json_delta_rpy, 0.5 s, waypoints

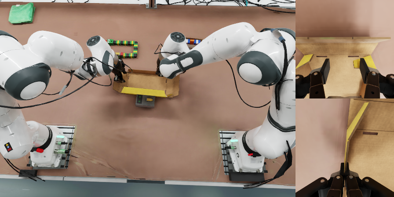R 424 -56 30, 0 22 -97, -100 1 1, 4. L 383 147 47, -2 -27 -96, 100 -9 0, 56. Camera -142 -15 1094, 35 1 -94, 2 -100 -1

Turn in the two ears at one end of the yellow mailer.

{"right": {"position": {"x": -1.0, "y": 1.0, "z": -3.0}, "rotation": {"roll": 0.2, "pitch": -0.3, "yaw": 0.5}, "grip": 0.00}, "left": {"position": {"x": -2.5, "y": 9.2, "z": 33.8}, "rotation": {"roll": 0.7, "pitch": 0.2, "yaw": 0.3}}}
